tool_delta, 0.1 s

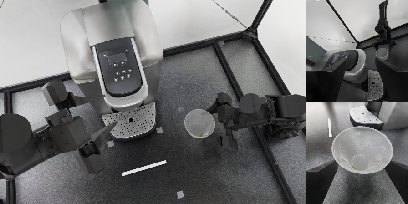R 174 766 275, -80 59 2, 2 0 100, 86. L -96 463 199, 74 30 60, 39 53 -75, 56. Camera 813, 0 90 43, 100 0 0

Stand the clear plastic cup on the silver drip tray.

R497500509499502501500 L500500500500500500501
